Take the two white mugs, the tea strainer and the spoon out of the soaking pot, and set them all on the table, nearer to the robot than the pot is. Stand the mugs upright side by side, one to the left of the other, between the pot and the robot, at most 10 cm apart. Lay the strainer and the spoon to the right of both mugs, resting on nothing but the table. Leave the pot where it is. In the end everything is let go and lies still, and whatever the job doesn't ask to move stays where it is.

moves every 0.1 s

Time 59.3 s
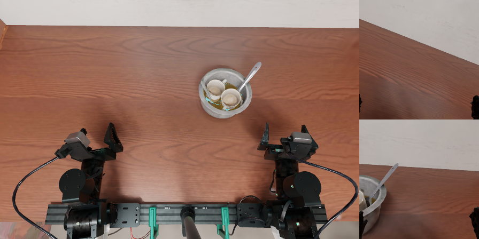C571 R578653298516509598598488485096 L442657296498515599594466507095

R493503506493500500460
R486506511486500500460
R481504515481501499460
R483489517484504500472
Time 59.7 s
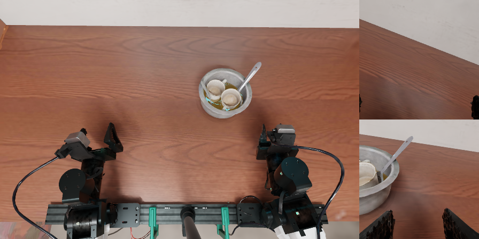C571 R572662300511531594598483494039 L442657296498515599594466507095

R484483519486506501483
R484486520485507502500
R483488520485506502500
R481487522486506503500
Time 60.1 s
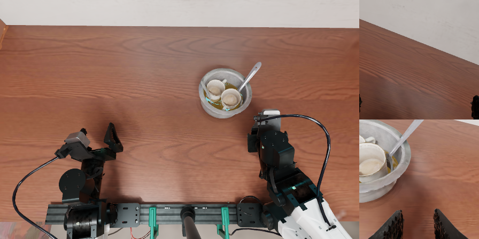C571 R566665303515555582597477497028 L442657296498515599594466507095

R478486524486505503500
R476487525486504503500
R474488526486504504500
R472489526486503504500
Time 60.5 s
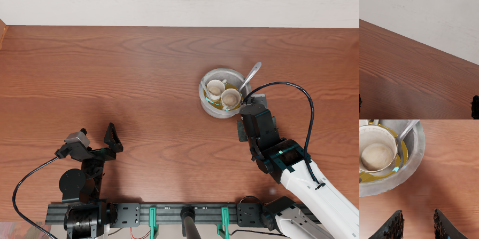C571 R561667306521574564596473500028 L442657296498515599594466507095

R469490526486503505500
R468492526485502505500
R467494526485502505500
R466495527484502506500
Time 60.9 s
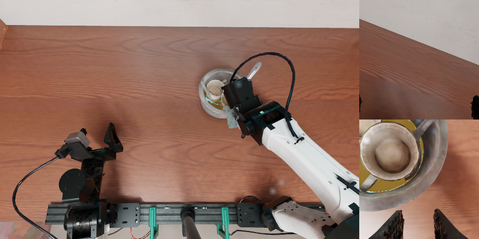C571 R554668311523587543596472504028 L442657296498515599594466507095

R466496526484501506500
R467497525486501506500
R473496521491501505500
R476496518493501505500
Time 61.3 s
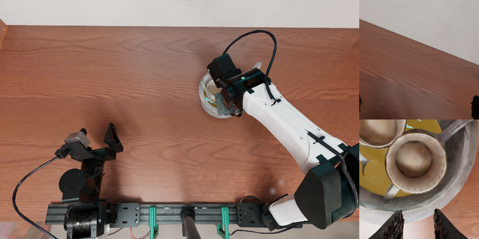C571 R547669315523594524596475508028 L442657296498515599594466507095

R479495515494501504500
R480496515494501504500
R482497514495500503500
R484497512498500503500
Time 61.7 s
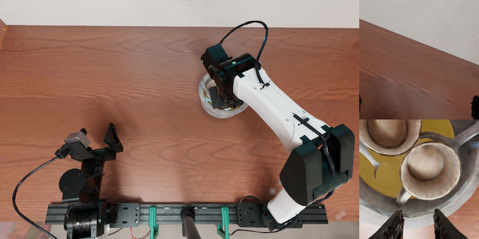C571 R543669318522596515597476510028 L442657296498515599594466507095

R485496512498500503500
R486496511497500503500
R485497512497500503500
R486498511497501502500
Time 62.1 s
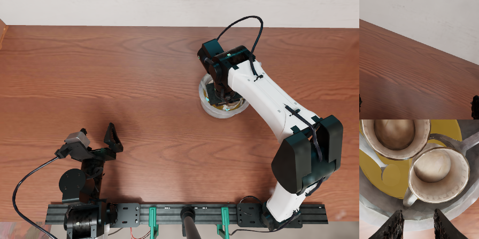C571 R541669319522597509597477511028 L442657296498515599594466507095

R489497509
R490496509
R492495507502500502500
R492495507503500502500
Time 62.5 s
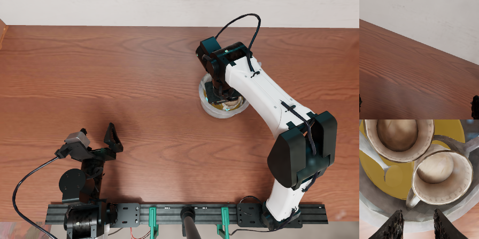C571 R540669319522597507597477511028 L442657296498515599594466507095

R493496506502500502500
R493496506
R493497505
R495499502
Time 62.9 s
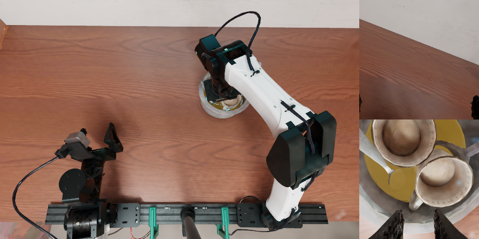C571 R539668321521598508597479511028 L442657296498515599594466507095

R498500501
hold
hold
hold
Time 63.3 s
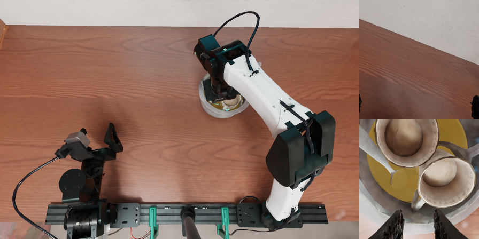C571 R538668321520598508597479511028 L442657296498515599594466507095

hold
R502510505499501499500
R503518508498501497500
R505520507497502497500
R506518507
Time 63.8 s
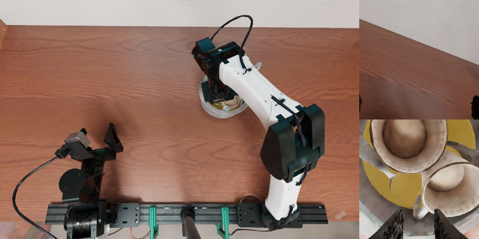C571 R538674321522597504597477511028 L442657296498515599594466507095

R506513507
R507512505
R510514500
R512515497498501497500
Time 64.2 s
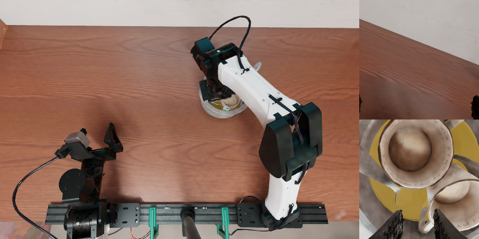C571 R536676324520598508597479511028 L442658296498515599594466507095

R514516495497501497500
R514517496498501497500
R515518496497501497500
R515517496497500497500
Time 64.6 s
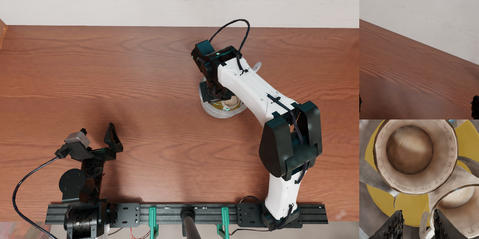C571 R537678324520598508597479510028 L442658296498515599594466507095

R514514496497500497500
R513512494497500497500
R513511494497500496500
R513511494497501496500
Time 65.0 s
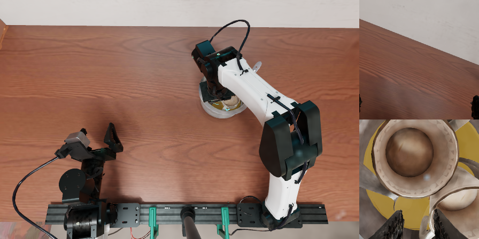C571 R537679325520598509597479510028 L442658296498515599594466507095

R513511494497501496500
R513511494497500496500
R512508496497500497500
R507503499
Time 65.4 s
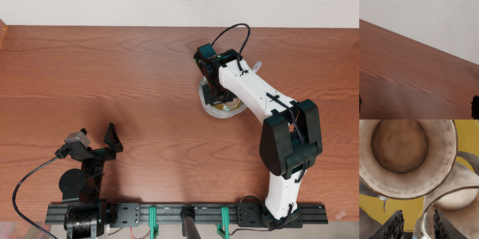C571 R540681323523597505597477510028 L442658296498515599594466507095

R503500501
hold
hold
hold
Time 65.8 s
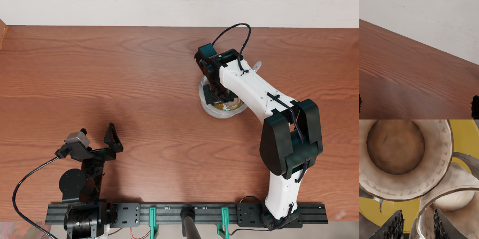C571 R540681323523597505597476511028 L442658296498515599594466507095

R500500500500500500472
R500500499500500500472
R500500500500500500492
R499500499500500501495
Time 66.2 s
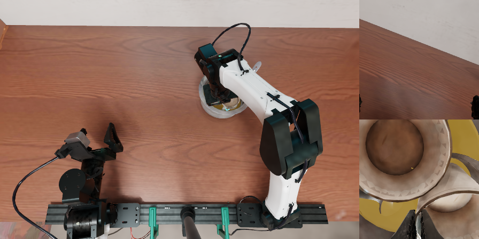C571 R541681324524597506596476511006 L442658296498515599594466507095

R499500499500501501495
R499500499500501501495
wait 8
R500489507498500508495
R502478515497500514495
R504466519494500520495
R504459517491499523495
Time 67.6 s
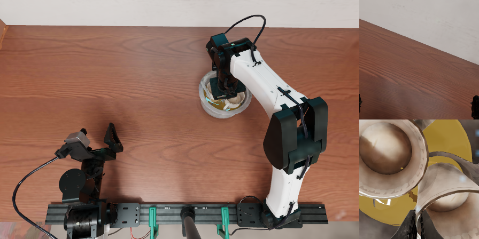C571 R544676326514599497599487509006 L442658296498515599594466507095

R497448512497498519495
R493441507503497514495
R487438493506495509495
R483437482507494506495
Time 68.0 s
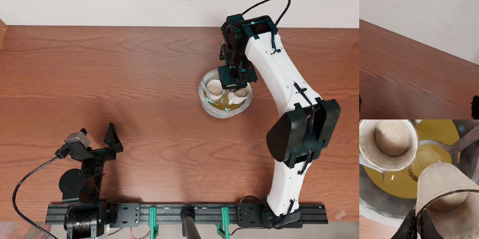C571 R545663324505599490599496511006 L442658296498515599594466507095

R478448472506493505495
R473456468508491506495
R471468461506490505495
R478480466502492504495
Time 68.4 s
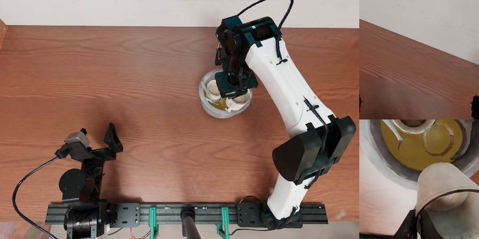C571 R541654314504600492598497519006 L442658296498515599594466507095

R478486468502492504495
R477488466502492503495
R474486459502491503495
R478483470503493504495
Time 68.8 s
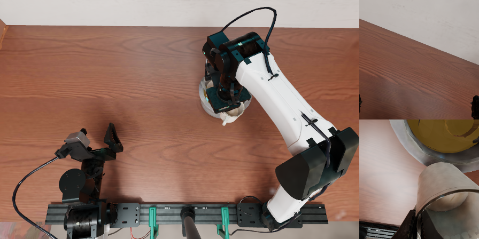C571 R535655303506599490596497529006 L442658296498515599594466507095

R480488470503494504495
R481495467502493504495
R478499459500491503495
R482494470501494504495
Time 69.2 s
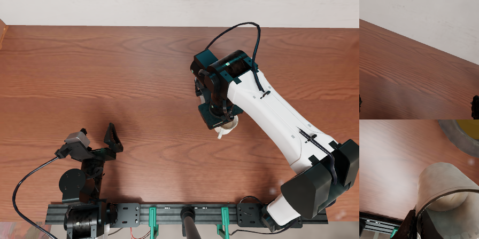C571 R531657293508599488592497538006 L442658296498515599594466507095

R486505482503498505495
R490518490504501505495
R491527488502501504495
R492516489501500503495
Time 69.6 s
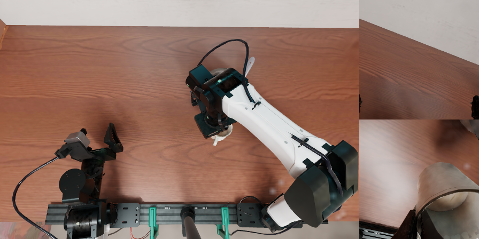C571 R530667291507599490592497539006 L442658296498515599594466507095

R493514492502500503495
R492516495503500504495
R494519494502500503495
R494511494501500503495
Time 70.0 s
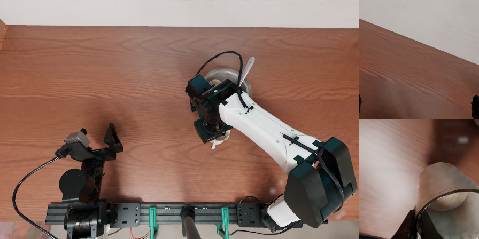C571 R530676290506599491592498539005 L442658296498515599594466507095

R493508495501500503495
R493508496501500503495
R493508496
R493507496
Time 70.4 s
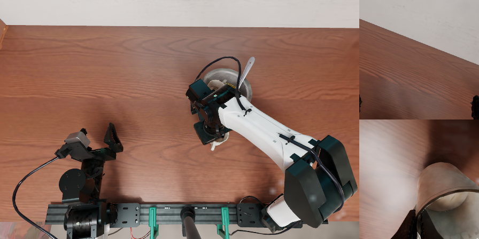C571 R530680290505600493592498539005 L442658296498515599594466507095

R493505496
R493505496
R493505496
R493506496
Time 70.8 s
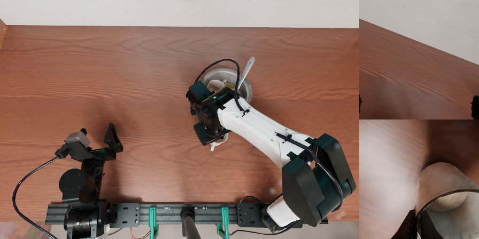C571 R530682290505600493592498539005 L442658296498515599594466507095

R493506496
R493503496
R493501496
R493501496
R493501496
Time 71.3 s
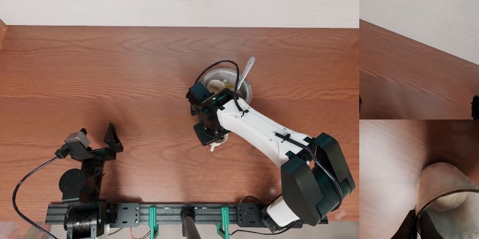C571 R530683290505600493592498539005 L442658296498515599594466507095

R493501496
R493501496
R494501496
R495501496
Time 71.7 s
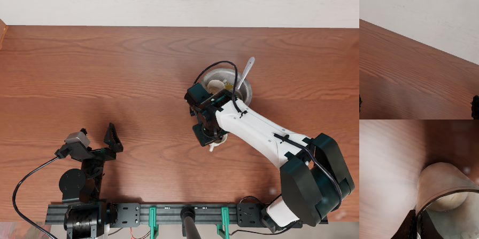C571 R529683290506600494592497539005 L442658296498515599594466507095

R496501496
R496501497
R497501497498500502523
R497501497498500502523
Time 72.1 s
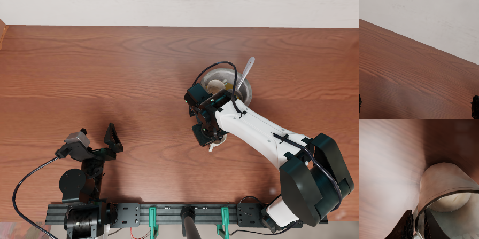C571 R528684289504600492592500539019 L442658296498515599594466507095

R499500498499500501516
R502498502
R504498503
R504498504
R502485506503500499500
